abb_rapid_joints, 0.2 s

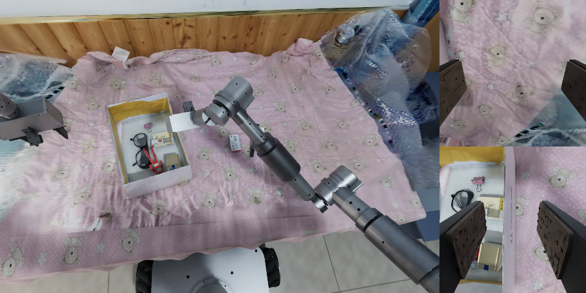R joints 159 -108 -100 -71 18 93 35, 544 67 201, 45 27 -85, 28 -95 -16, 40. L joints 41 40 -50 -96 -79 89 118, 506 473 197, 8 4 -100, -27 96 1, 75. Camera 153 27 872, 40 -9 -91, -7 -100 6
T_ROB_R: MoveAbsJ [159.4,-107.7,-100.2,-70.5,17.7,93.2,35.2], vmax, fine, tool0;
T_ROB_R: g_MoveTo 39.9;
T_ROB_L: MoveAbsJ [40.7,39.8,-50.0,-96.1,-79.0,88.6,118.3], vmax, fine, tool0;
T_ROB_L: g_MoveTo 74.7;

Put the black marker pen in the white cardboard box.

T_ROB_R: MoveAbsJ [155.5,-99.5,-108.6,-76.5,20.1,94.4,47.0], vmax, fine, tool0;
T_ROB_R: g_MoveTo 40.1;
T_ROB_L: g_MoveTo 74.3;
